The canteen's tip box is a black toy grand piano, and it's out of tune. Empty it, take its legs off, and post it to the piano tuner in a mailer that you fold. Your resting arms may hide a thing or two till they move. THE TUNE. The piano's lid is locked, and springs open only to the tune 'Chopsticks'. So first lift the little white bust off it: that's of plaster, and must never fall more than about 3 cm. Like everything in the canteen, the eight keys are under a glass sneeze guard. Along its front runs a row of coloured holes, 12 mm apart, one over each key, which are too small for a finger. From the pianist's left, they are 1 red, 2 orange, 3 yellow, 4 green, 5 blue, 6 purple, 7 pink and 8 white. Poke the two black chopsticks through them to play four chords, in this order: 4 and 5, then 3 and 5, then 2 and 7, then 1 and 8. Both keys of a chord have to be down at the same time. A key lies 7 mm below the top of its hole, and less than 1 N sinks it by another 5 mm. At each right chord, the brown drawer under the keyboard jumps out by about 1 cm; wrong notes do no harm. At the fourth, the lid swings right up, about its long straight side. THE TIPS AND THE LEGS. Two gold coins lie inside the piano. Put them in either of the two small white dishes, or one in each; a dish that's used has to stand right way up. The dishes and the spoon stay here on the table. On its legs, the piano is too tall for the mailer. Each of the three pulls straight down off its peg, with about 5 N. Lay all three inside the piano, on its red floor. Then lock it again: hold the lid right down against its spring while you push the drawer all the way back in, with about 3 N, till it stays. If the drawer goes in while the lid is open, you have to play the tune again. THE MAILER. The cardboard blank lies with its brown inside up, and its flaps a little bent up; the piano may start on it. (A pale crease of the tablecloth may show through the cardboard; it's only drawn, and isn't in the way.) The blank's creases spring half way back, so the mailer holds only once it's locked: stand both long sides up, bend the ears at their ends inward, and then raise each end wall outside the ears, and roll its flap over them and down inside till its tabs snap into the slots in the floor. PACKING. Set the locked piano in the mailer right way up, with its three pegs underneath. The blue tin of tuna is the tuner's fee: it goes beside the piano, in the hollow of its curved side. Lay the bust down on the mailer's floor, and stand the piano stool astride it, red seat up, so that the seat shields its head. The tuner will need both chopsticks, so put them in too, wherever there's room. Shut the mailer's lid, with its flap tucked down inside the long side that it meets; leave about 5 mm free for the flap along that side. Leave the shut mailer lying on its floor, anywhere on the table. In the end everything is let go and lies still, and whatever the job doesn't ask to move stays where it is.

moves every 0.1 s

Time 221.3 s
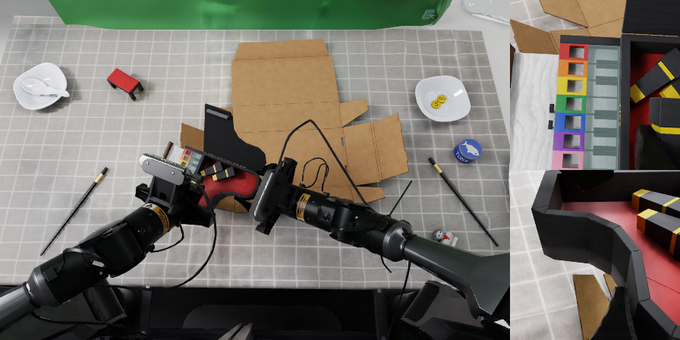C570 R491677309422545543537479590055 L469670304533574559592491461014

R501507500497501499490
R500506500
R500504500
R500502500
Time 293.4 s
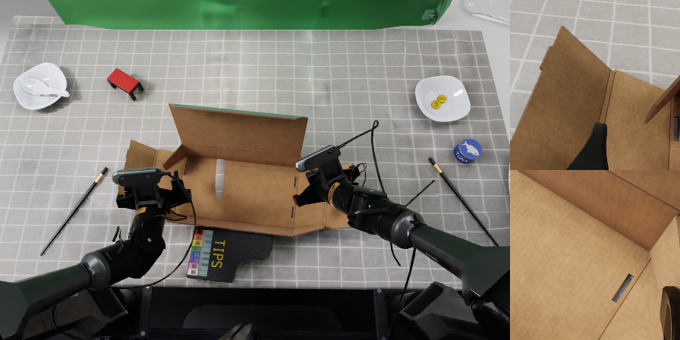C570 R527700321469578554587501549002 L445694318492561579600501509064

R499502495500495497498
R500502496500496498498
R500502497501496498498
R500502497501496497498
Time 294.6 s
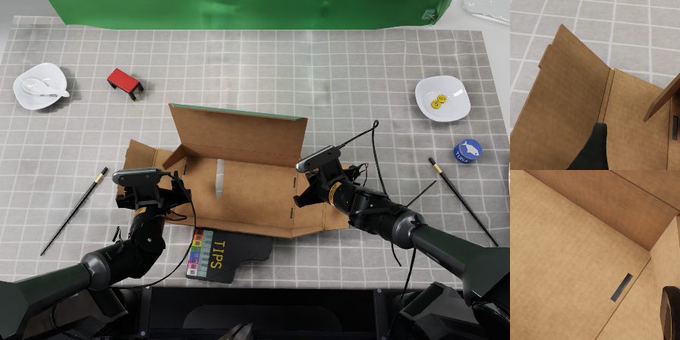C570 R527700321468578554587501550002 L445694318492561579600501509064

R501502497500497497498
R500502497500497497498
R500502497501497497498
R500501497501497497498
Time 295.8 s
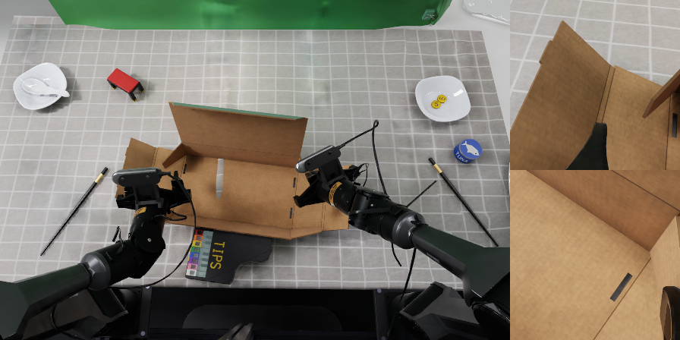C570 R527700321468578554587501550002 L445694318492561579600501509064

R501502497500497497498
R501502497500497497498
R500502497500497497498
R500501497501497497498
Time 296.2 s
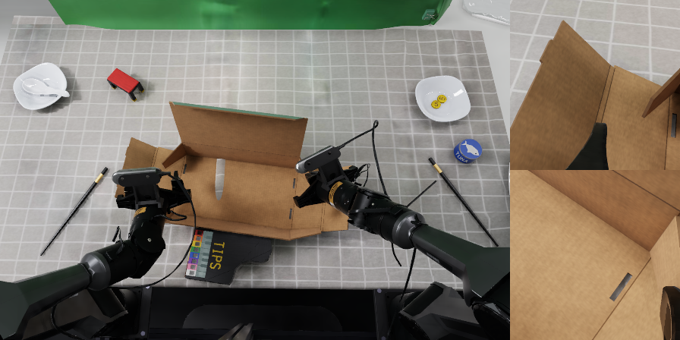C570 R527700320468578553587502550002 L445694318492561579600501509064

R500501497501497497498
R501502498501497497498
R501502498501497497498
R501502497500498497498
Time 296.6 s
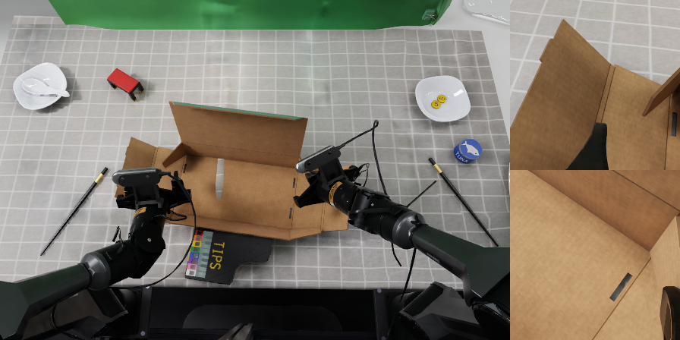C570 R527700320468578554587501550002 L445694318492561579600501509064

R500502497500497497498
R500502497500497497498
R501502497501497497498 L500508504498503500491
R501502497501497497498 L499515508496507499491
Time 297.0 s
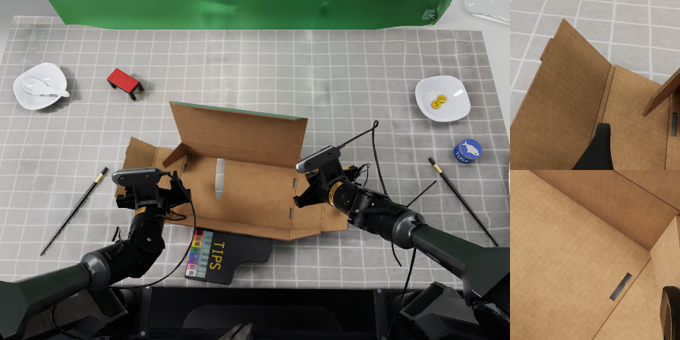C570 R527700320468578554587502550002 L445694318492561579600501509060

R501502497501497497498 L500521510494510499495
R501502497500497497498 L501524510494512500500
R501502497500498497498 L503521509495509501500
R500502497500497497498 L503519509497506501500
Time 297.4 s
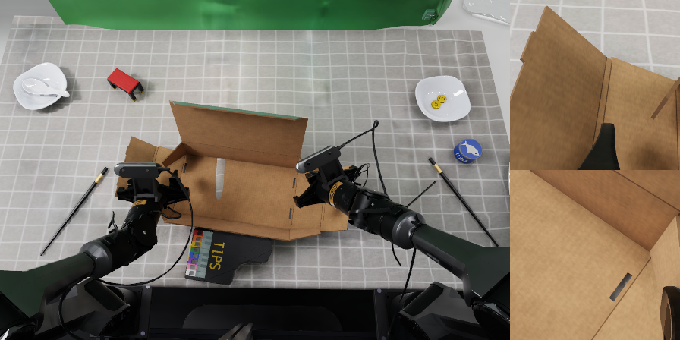C570 R527700320468578554587502550002 L444700322501565576600500499056

R500502497501497497498 L503514510498503500494
R501502497501497497498 L503510512498503500494
R501502498501498497498 L503508513497503500494
R501502497500497497498 L503508512496502500500
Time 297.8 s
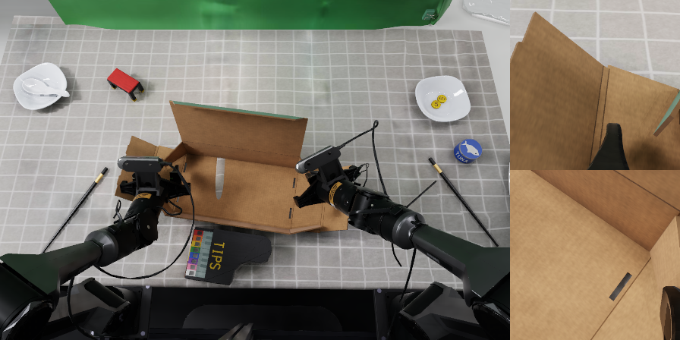C570 R527700320468578554587501550002 L445702326503565576600500497048

R500502497500497497498 L503510509496502501500
R500502497500497497498 L502510507496502501500
R500501498501497497498 L502511506496502501500
R501501498501497497498 L502512506495502501500
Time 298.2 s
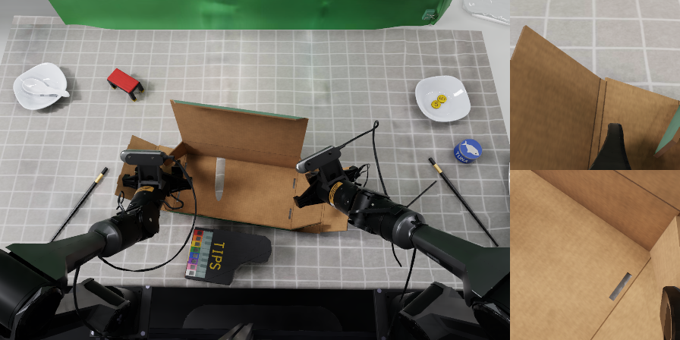C570 R527700320468578554587502550002 L446703330503565576600500496048

R500501498501497497498 L502512505495502501500
R500501498501497497498 L501511502495502500500
R500501498501497497498 L500510499496502500500
R501501498501497497498 L500509498496501500500
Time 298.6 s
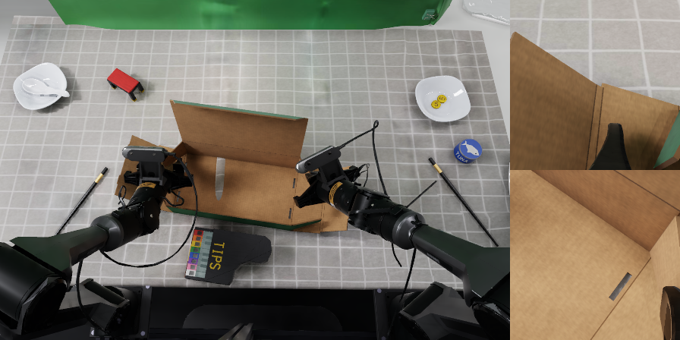C570 R527700320468578554587502550002 L446704331505566575600499494048

R501501498501497497498 L500509497496501501500
R500502498500497497498 L499509497496501501500
R500502497500497497498 L499508497496501501500
R500501497501497497498 L499509497496500501500
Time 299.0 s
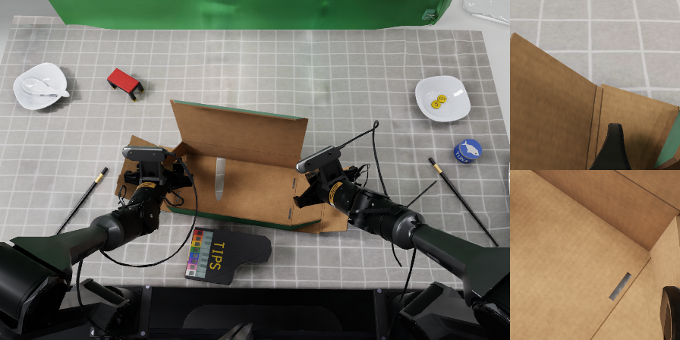C570 R527700320468578553587502550002 L446704331505566575600499494048

R500501498501497497498 L499509497496500501500
R500501498501497497498 L499509497496501501500
R501501498501497497498 L499509497496501501500
R501502498501497497498 L500509497496501501500
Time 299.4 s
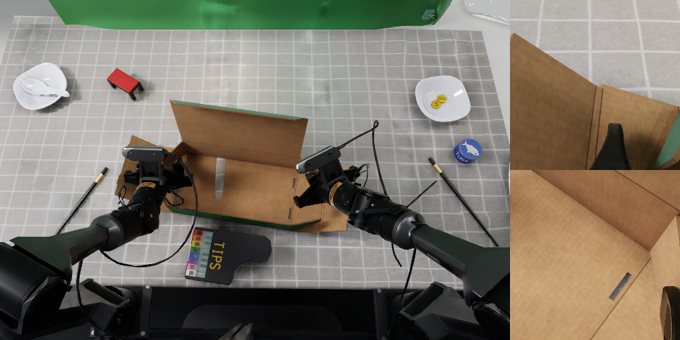C570 R527700320468578554587502550002 L446704331505566575600499494048

R500502498501497497498 L499509497496500501500
R500501497501497497498 L499509497496500501500
R500502497500497497498 L500509497496501501500
R501502497500498497498 L500508497496501501500
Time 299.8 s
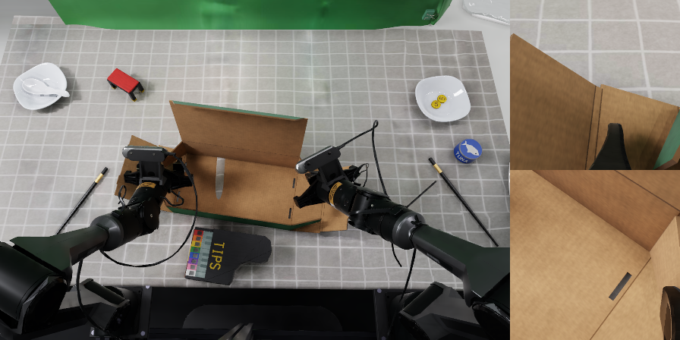C570 R527700320468578554586501550002 L446704331505566575600499494048

R501502498500498497498 L500508497496501501500
R501502498500498497498 L499509497496500501500
R501502498501497497498 L500509497496500501500
R500500499501498498498 L502508499496502501491
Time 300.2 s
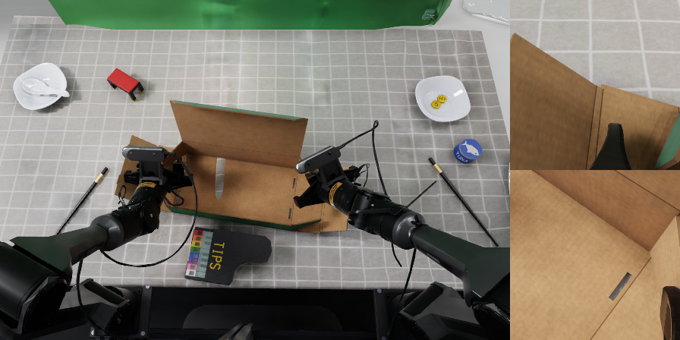C570 R527700320468578554587501550002 L446704331505566575600499495045

R500499501500500500498 L503508502496503501491
L508508501496504501487
L511507499496505501491
L512506498497504501486
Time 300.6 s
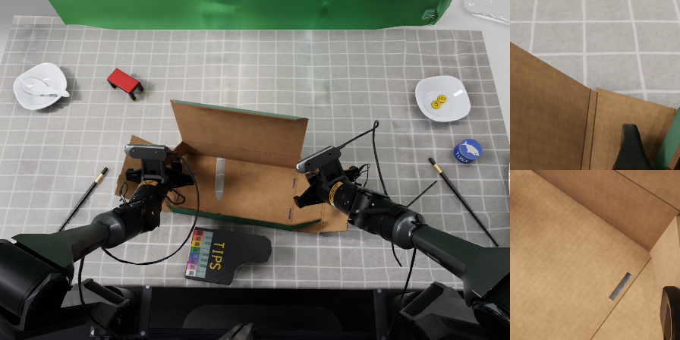C570 R527700320468578554587502550002 L448704332506566575600499492029

L513506497497504501490
L512507497497504501495
L511508496496504501490
L511508496496504501490
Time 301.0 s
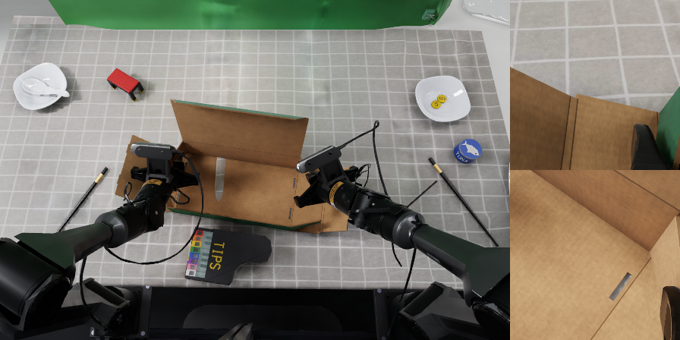C570 R527700320468578553587502550002 L451703332508566575599500489016

L511508496496504501495
L508508496496503501487
L506509496496502501487
L503509496496501500500
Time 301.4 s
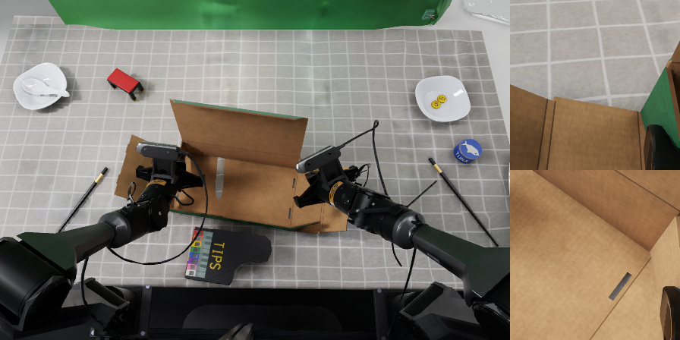C570 R527700320467578554587502550002 L454703332511566574599500486003

L499509497496500500500
L498509497496500501500
L499509496496500501500
L499509496496500501498
L499509496496500501498
L499509497496500501498
L498509497496500501498
L498509497496500501498
L499509497496500501498
L499509496496500501498
L499509497496500501498
L499509497496500501498
L499509497496500501498
L499509497496500501498
L499509497496500501498
L499509497496500501498
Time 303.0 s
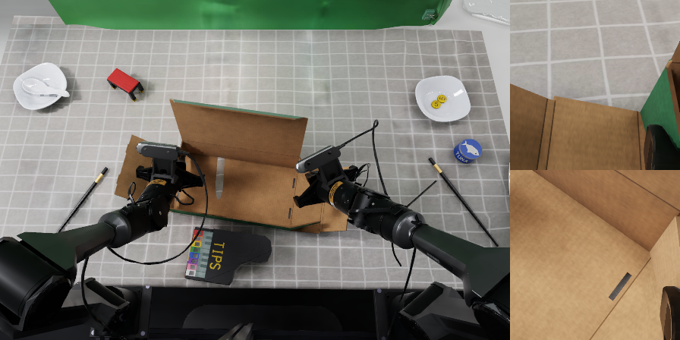C570 R527700320468578554587502550002 L454703332511566574599500486003

R500500500500499500524 L499504497498500500498
R500500500500499500524 L499499496500500500498
R500496497496503498516 L499499496
R500493494492508497500 L499500496
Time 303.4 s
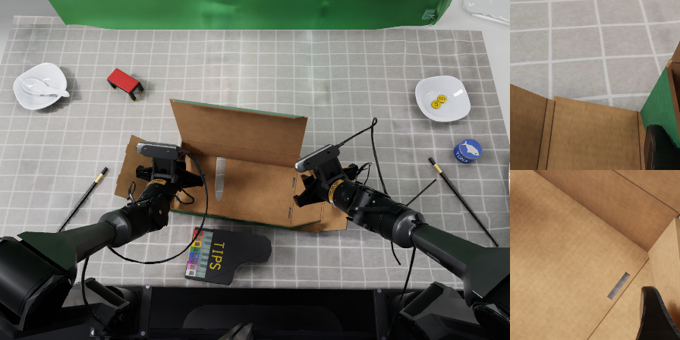C570 R527699321469579553587500550025 L454703332510566574599500487003

R500490490486512495500 L499499497
R501490487483514494500 L499499497
R502490484481515493500 L499500497
R502491483481516493500 L499500497
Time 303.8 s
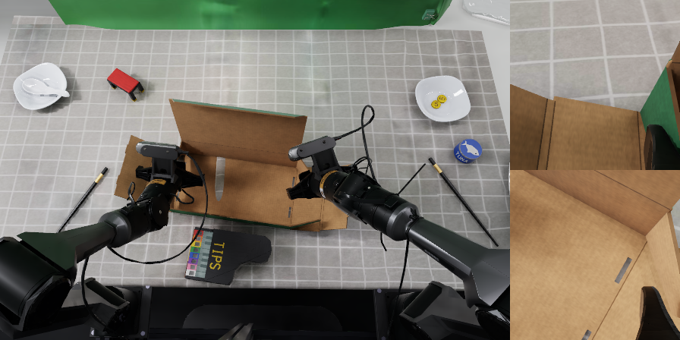C570 R526693318481588544593502537025 L453703332510566574599500487003

R502492479480516492500 L499499497
R503494476480517492500 L499500497
R503500466485512494474 L499500497
R504504457490508496474 L499500497
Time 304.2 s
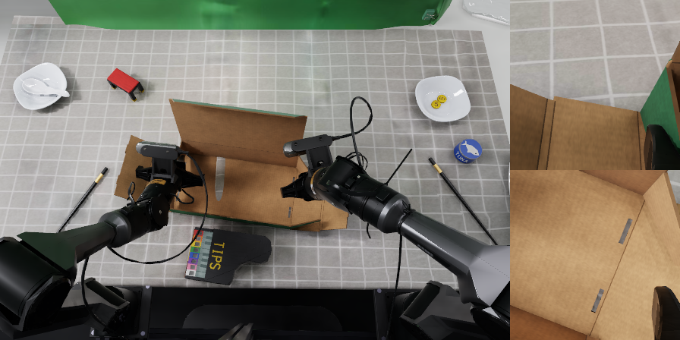C570 R526689312492595531597500525011 L453703332510566574599500487003

R503506453495505498488 L499500497
R505505466497504499500 L499500497
R506505467498503498500 L499500497
R507505463498503498500 L499500497
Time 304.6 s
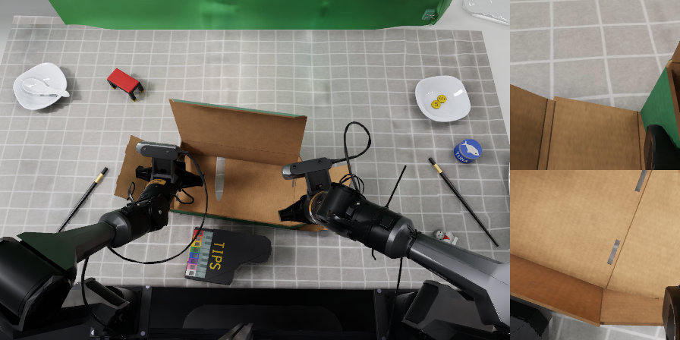C570 R524689298492596528597501523000 L453703332510566574599500487003

R507506455498502498500 L499500497
R508506468498503498500 L499500497
R508518478499503498500 L499500497
R507530484499503498500 L499500498
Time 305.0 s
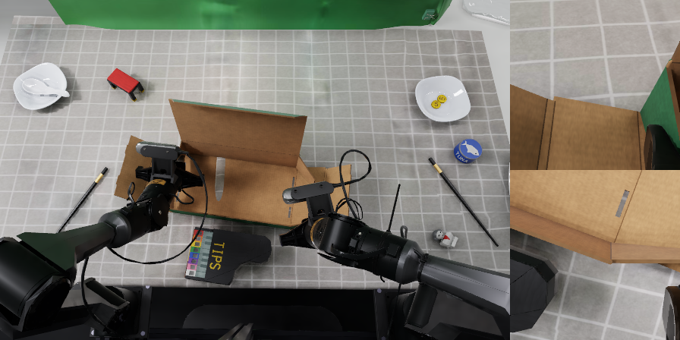C570 R525691288493596527597501523000 L453703332510566574599500487003

R507533496500502498500 L499500498
R505531508 L499500498
R506523521 L499500498
R508515530 L500500497
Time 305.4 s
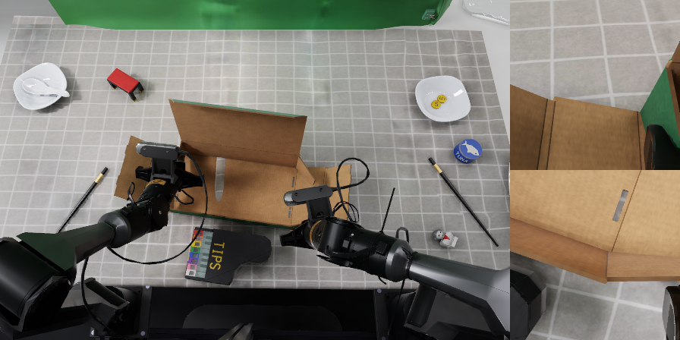C570 R526698291493596528598501521000 L453703332510566574599500487003

R502509530 L500500498
R493506528
R485505523
R481504520
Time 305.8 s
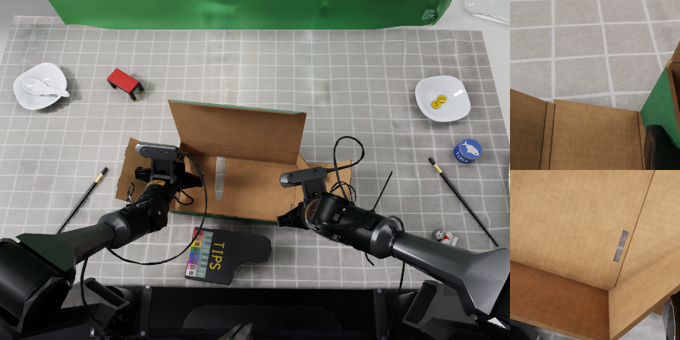C570 R524699300494596528597499522000 L453703332510566574599500487003

R494497514498507506500
R509489509497513512500
R519484506496516516500
R522482503496517517500
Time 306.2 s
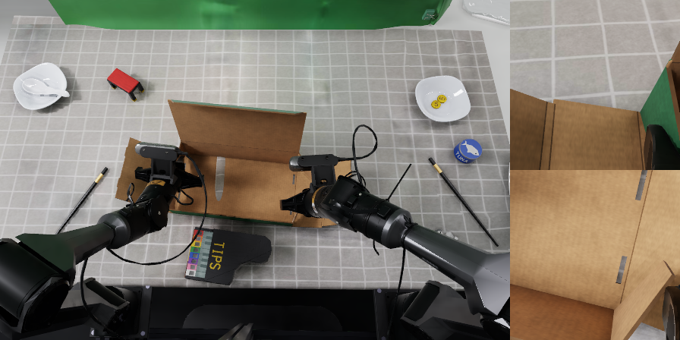C570 R525694304485595527599512510000 L453703331510566574599500487003

R524483502495517517500
R524483502495517517500
R530489499496514517500
R535496496497511517500
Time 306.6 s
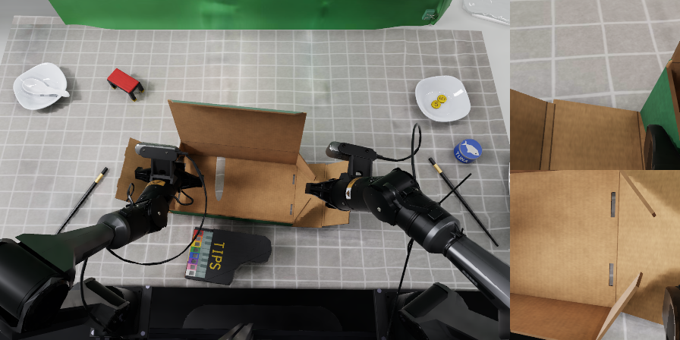C570 R534687306472592529595532492000 L453703331510566574599500487003

R538505493497506515500
R536509492499503513500
R523509492499500508500
R519509491499499507500
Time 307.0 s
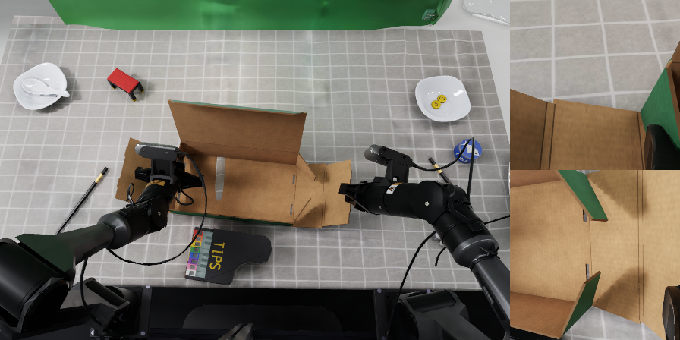C570 R545688305461587530589544489000 L453703331510566574599500487003

R518508492498500507500
R518509492499500507500
R511507492498500505500
R508507492498500505500
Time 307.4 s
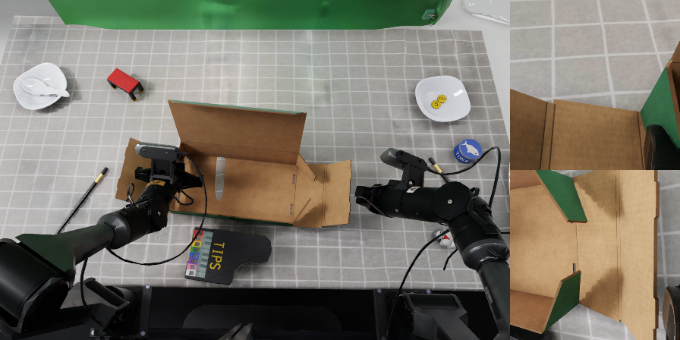C570 R550690304457585531587548490000 L453703331510566574599500487003

R507506493498500504500
R507507493498500504500
R507506493498501504500
R506507492497501505500
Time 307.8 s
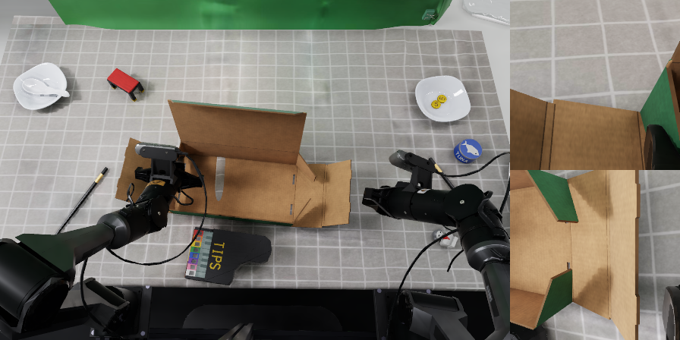C570 R554690304455583533586551491000 L453703331510566574599500487003

R506507493497501505500
R505507493497500505500
R502507493496500504500
R499507493496501503500
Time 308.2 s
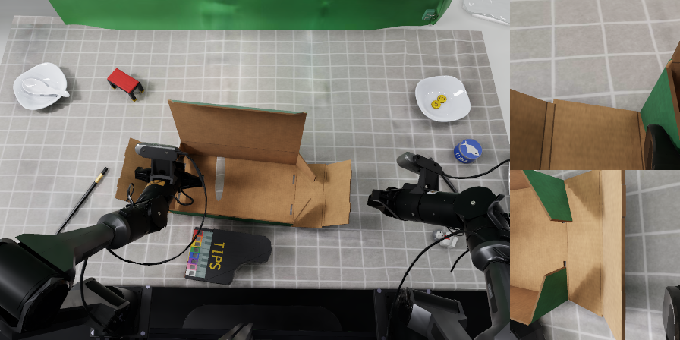C570 R556690303453582533585552492000 L453703331510566574599500487003

R497507494496501503500
R497507494496501503500
R498506495496501503500
R498506495496502503500
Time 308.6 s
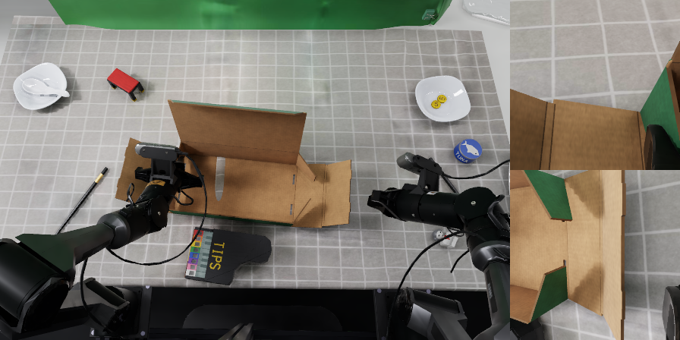C570 R556690303452582533585553492000 L453703331510566574599500487003

R497506495496502503500
R497506495496502503500
R497506495496501503500
R497506495496501502500
R498506494496501502500
R497506494496502503500
R497506495496502503500
R494518498494500508500
R490529502493499513500
R487537502494499514500
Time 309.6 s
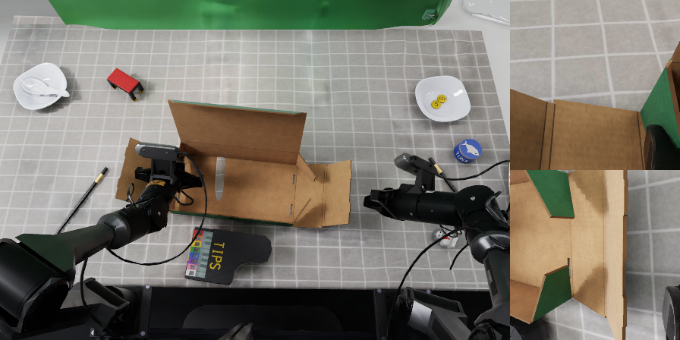C570 R554695304445579529580559492000 L453703331510566574599500487003

R485539501496501512500
R477529501497502508500
R468518500497502504500
R463509500497502502514
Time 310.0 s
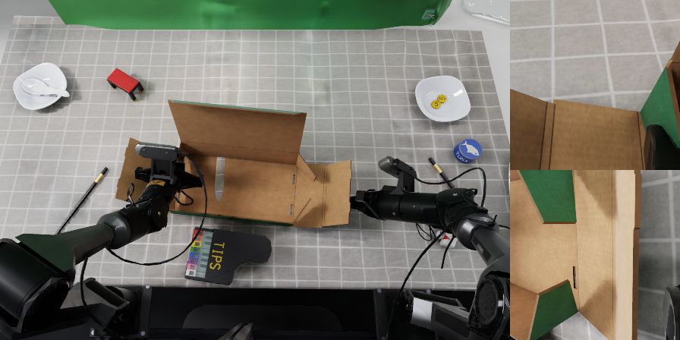C570 R548702305440575528576564492000 L453703331510566574599500487003

R462506499496503501506
R465498499495504501515
R468490499495504501512
R469485501497504500528
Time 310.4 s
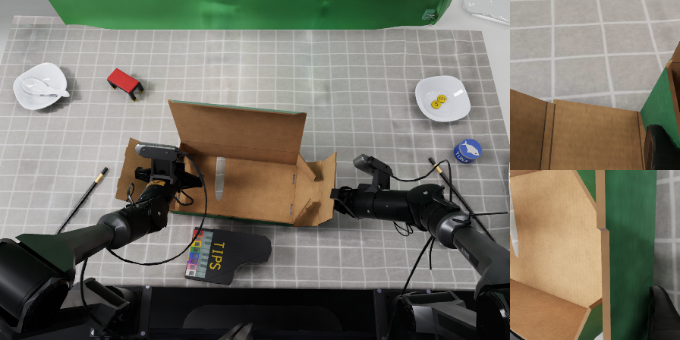C570 R535701306440575527577564491023 L453703331510566574599500487003

R467484503498503500521
R465490502498502500515
R467495502498502500506
R474499501498503500500
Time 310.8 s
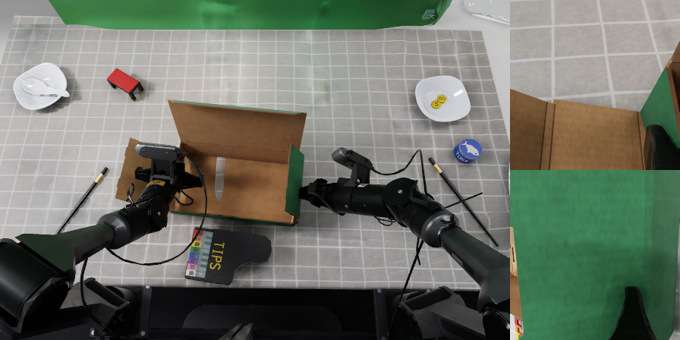C570 R524696308441575529577564492043 L453703331510566574599500487003

R480503501496503496500
R484506501496502492500
R488507500496502491500
R492509499496502489500
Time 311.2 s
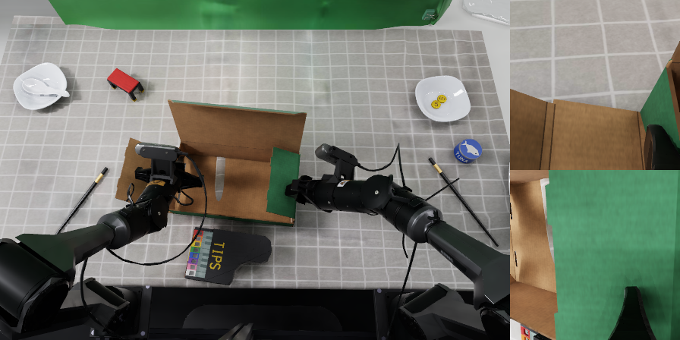C570 R518695309446579528581559491043 L453703331510566574599500487003

R494510498496502487500
R496510498496502484506
R497511498496502482506
R499512497495501479505
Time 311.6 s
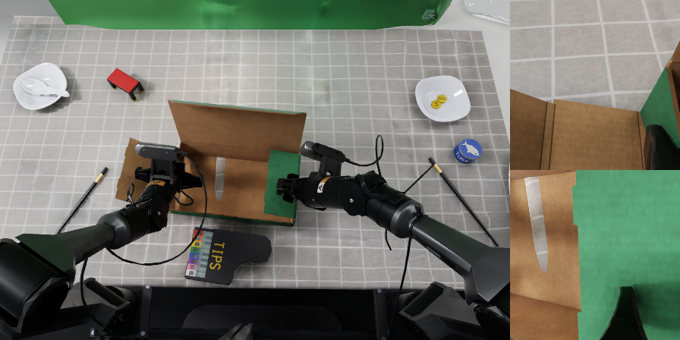C570 R515695309459587527589545491049 L453703331510566574599500487003

R500513496494501476500
R503514496494502474500
R504515496494503473500
R506513496496503480500
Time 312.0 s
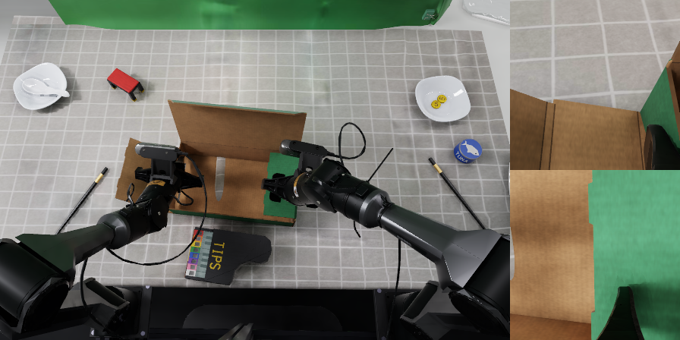C570 R514696309482595524597521490050 L453703331510566574599500487003

R507512496497502488500
R506511496497502494500
R506511495497502496500
R505510496497502497500
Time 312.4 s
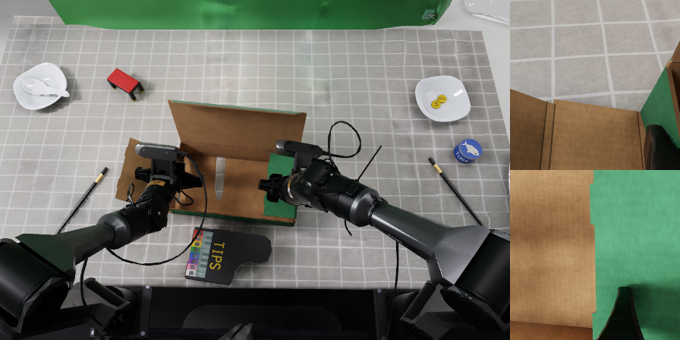C570 R514696309486596524598517490050 L453703331510566574599500487003

R505510496497502497500
R506510496497502497500
R506510496497502497500
R505510496497501497500
R505510496497501497500
R505510496497502497500
R505510496497502497500
R505510496497502497500
R505510496497502497500
R505510496497502497500 L500500500500500500518
R505510496497502497500 L500500500500500500518
R505510496497502497500 L500499500500500500513
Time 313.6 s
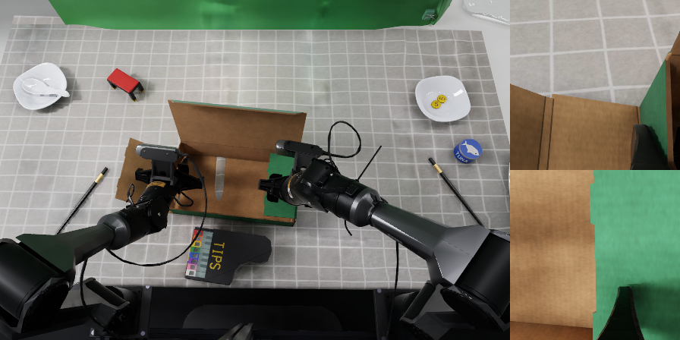C570 R514697309486596524598516490050 L453704331510567573599500487019

R505510496497501497500 L499497502
R505508496498501497500 L499498502
R504506497 L499497502
R504506497 L499497503
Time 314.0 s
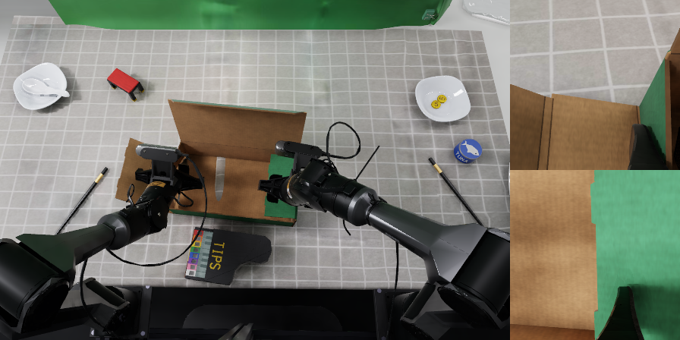C570 R514698309487596523598516489051 L453704331510567573599500486020

R504507497498501491500 L499497503501500500524
R503508497497500484500 L499497502501499500524
R504512497497500485500 L497482504501500496512
R505516498498500489500 L494466505501501492500
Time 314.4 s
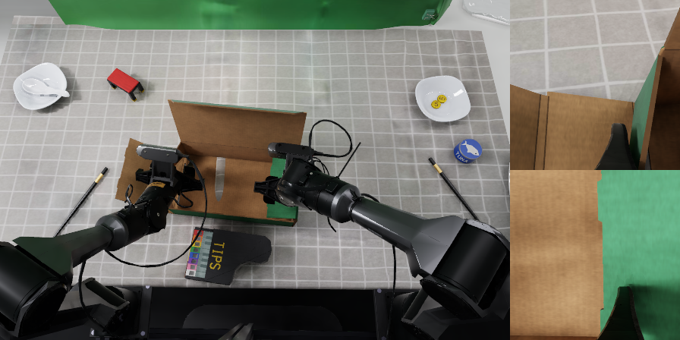C570 R514700309499598521599503490051 L453702329513569572599498485044

R505515498499501493500 L494463506501501491500
R506517498499501496491 L493464507500502492500
R508519497499501498491 L491467507499503493500
R514520497499501498465 L486471503498503495500
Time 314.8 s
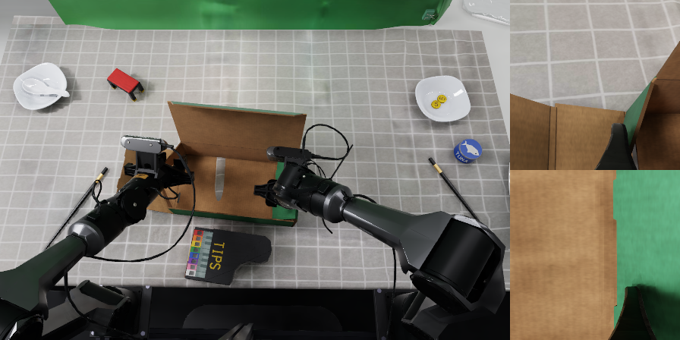C570 R515703308503598521599499489043 L452695329520570569598489483044

R518520496499501498469 L482475498498502496500
R515515497499501499471 L475478490497501497460
R509509498500501500485 L470479484497499497460
R506507498499500499492 L472480485497498497472
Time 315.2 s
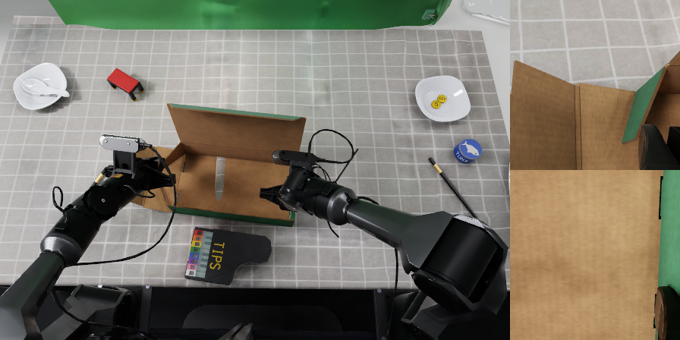C570 R518706308503598520599499489008 L445690325524573563597484481009

R506508498499501499492 L468484486495497498492
R507508498499501499492 L463486487492496498500
R507507498 L470487493494496499500
R506507498 L470489498491498497500
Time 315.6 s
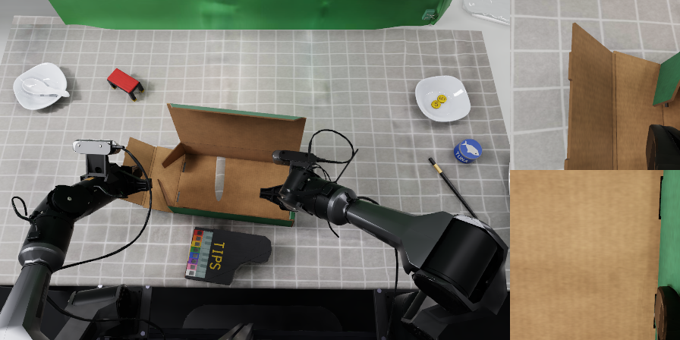C570 R518706308503598520599499489008 L434687319525580555597479487000

R506507498 L467492503488498496500
R506508498 L473493505490499496500
R506508498 L476496504490500495500
R506507498 L476497505490500494500
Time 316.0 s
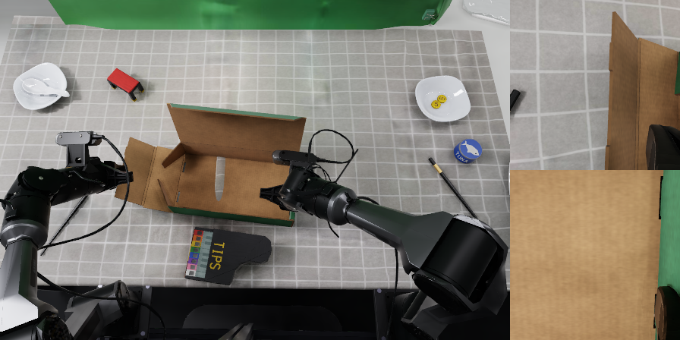C570 R518706308503598520599499489008 L426687319529585543595472491000

R506507498 L475496506491500494500
R507507498 L482496505494500496500
R506507498 L485497505496500497500
R506508498 L485497506496500497500
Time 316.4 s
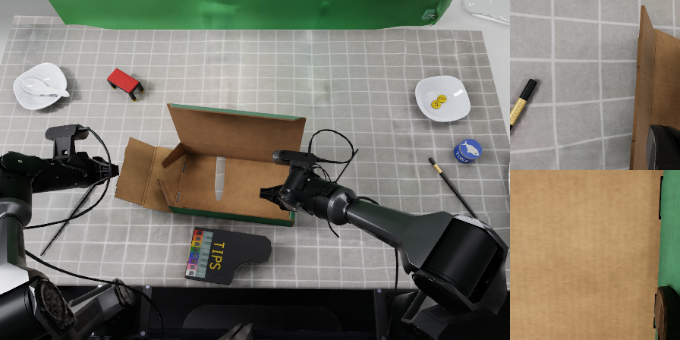C570 R518706308503598521599499489008 L422687320535587534593465493000

R507507498 L485497506497500497500
R506507498 L485497506497500497500
R506507498 L486497506498500497500
R506508498 L486497506498500497500
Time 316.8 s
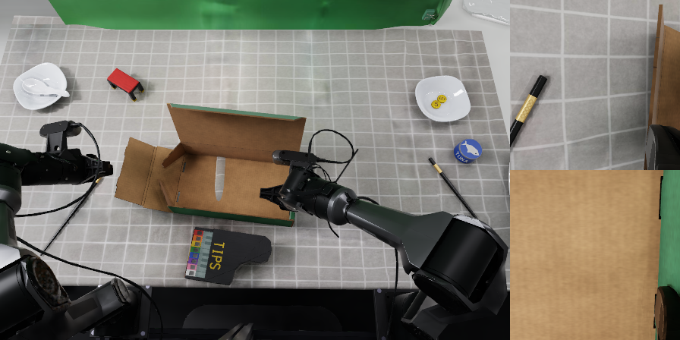C570 R518706308503598521599499489008 L419688320539587529592460495000

R506508498 L487497506498500497500
R506507498 L489497505
R506507498 L492496505
R507508498 L493496505
